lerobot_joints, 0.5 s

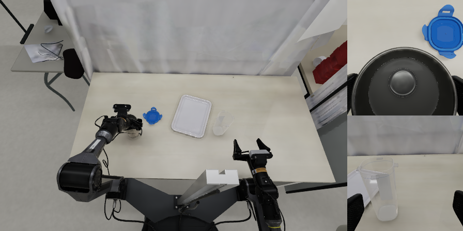R joints 3 -1 0 -2 18 2, 178 -287 193, 97 8 -24, 7 -100 -3, 99. L joints -4 78 -37 -4 25 4, 298 270 129, 46 -4 -89, -9 -100 0, 99. Camera -89 48 969, 46 0 -89, 1 -100 1
{"right_j1.pos": 3.4, "right_j2.pos": -0.7, "right_j3.pos": 0.3, "right_j4.pos": -2.0, "right_j5.pos": 18.2, "right_j6.pos": 2.4, "right_grip.pos": 100, "left_j1.pos": -4.2, "left_j2.pos": 78.5, "left_j3.pos": -36.8, "left_j4.pos": -4.2, "left_j5.pos": 24.6, "left_j6.pos": 3.5, "left_grip.pos": 100}

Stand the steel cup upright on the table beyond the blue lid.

{"right_j1.pos": 3.4, "right_j2.pos": -0.7, "right_j3.pos": 0.3, "right_j4.pos": -2.0, "right_j5.pos": 18.2, "right_j6.pos": 2.4, "right_grip.pos": 100, "left_j1.pos": -4.0, "left_j2.pos": 78.5, "left_j3.pos": -36.7, "left_j4.pos": -4.9, "left_j5.pos": 24.4, "left_j6.pos": 3.9, "left_grip.pos": 70}
